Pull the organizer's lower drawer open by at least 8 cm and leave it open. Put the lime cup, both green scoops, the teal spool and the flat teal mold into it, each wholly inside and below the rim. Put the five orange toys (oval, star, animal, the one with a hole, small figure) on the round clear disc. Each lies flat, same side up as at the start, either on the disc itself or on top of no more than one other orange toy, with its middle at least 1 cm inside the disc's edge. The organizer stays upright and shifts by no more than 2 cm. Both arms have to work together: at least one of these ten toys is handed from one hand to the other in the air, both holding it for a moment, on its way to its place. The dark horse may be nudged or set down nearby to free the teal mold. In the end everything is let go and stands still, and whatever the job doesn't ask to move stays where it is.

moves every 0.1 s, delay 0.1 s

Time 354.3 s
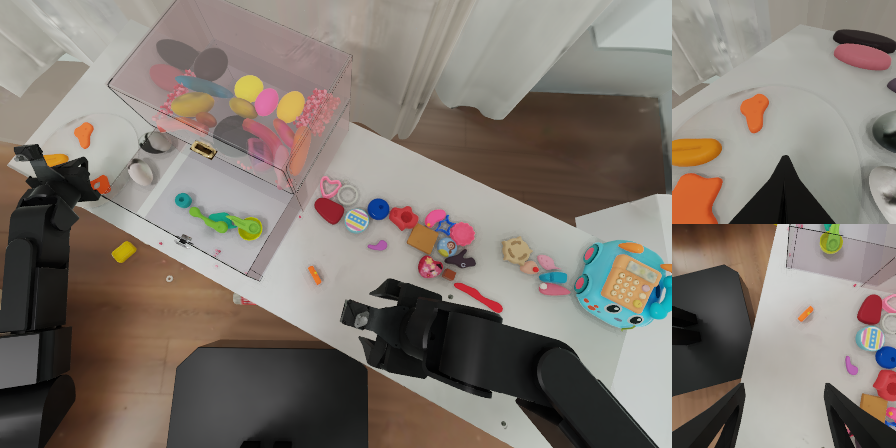C577 R512618245452587512525500597061e591572186 L364659324490546588599502511000e367639203

L507517507
L508512504
L508505503
L508501503
L509500503
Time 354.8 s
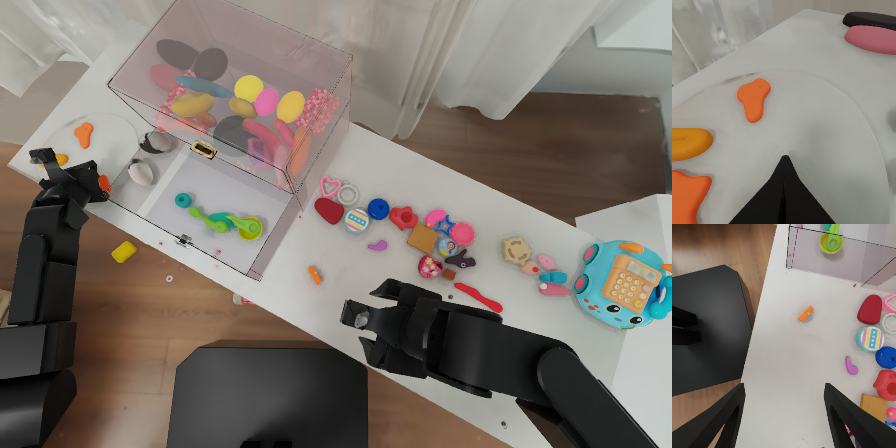C577 R512618245452587512525500597061e591572186 L363665325489547588599501512000e367638205

L509499503
L509499503
L509499503
L507499503
L503499502
hold
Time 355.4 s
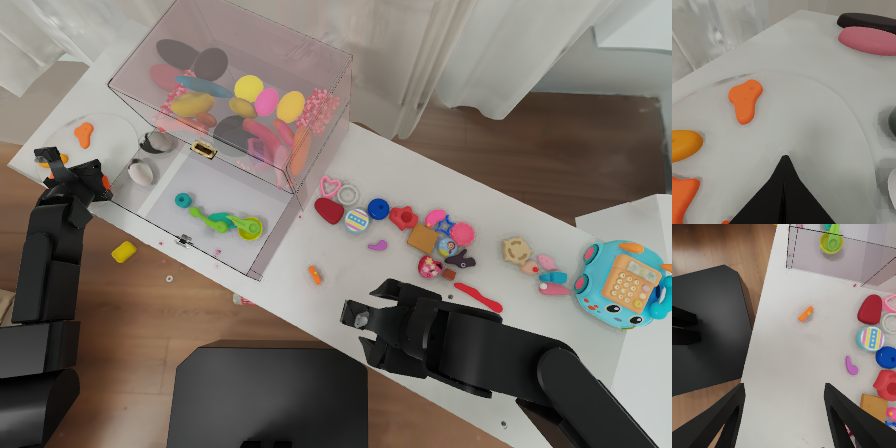C577 R512618245452587512525500597061e591572186 L365665326490547588599501511000e368639206

hold
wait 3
R506500500 L498490500
R512501501 L495480500502499500500
R529502504 L497462497503502500500
R541504507 L500450492502505501500
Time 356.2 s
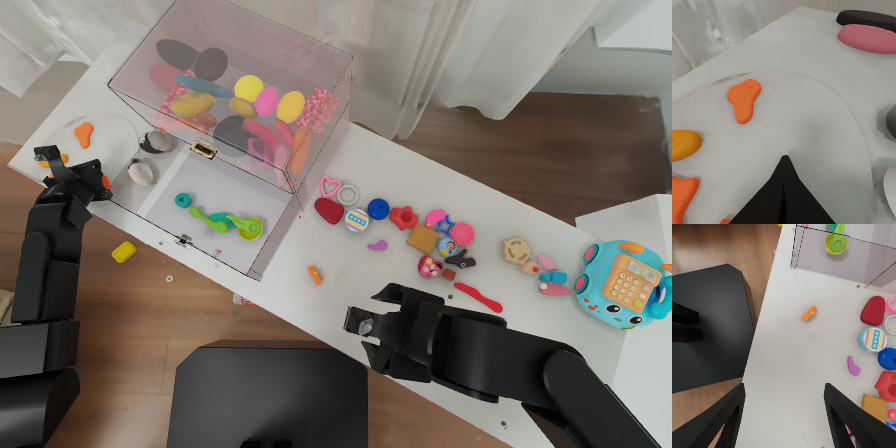C577 R514618243451586511521500598061e591570184 L366663325491549587600501510000e368638206

R553505511499505498500 L502441482501509501500
R556506512499505498500 L501442471499512501500
R554506512500505499500 L502443463498514502500
R552506511500505499500 L507442461498516502500
R540505509500504498500 L516447463498516503540
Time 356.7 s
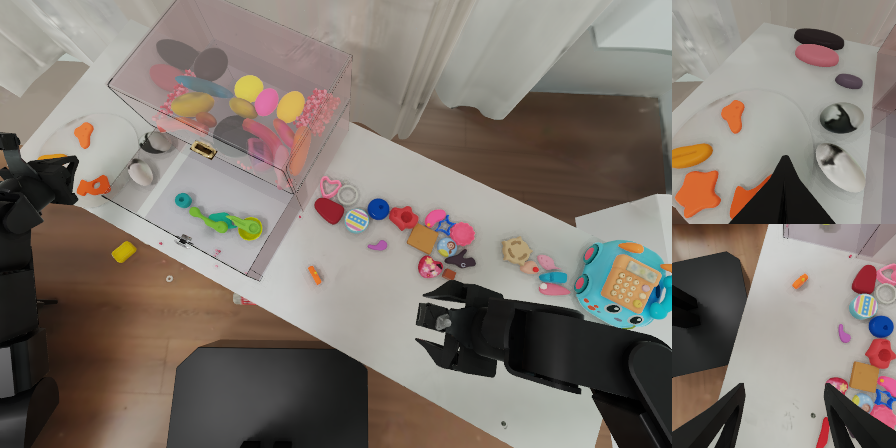C577 R535620245450586510521501598061e593564176 L373640315510556582599498489000e361637202

R529503508500504498500 L521456465497514504540
R515502505 L538473468495514505540
R510502504 L547483471495513507535
R505502503 L559491474494513506522
R505501503 L566494475494513505510
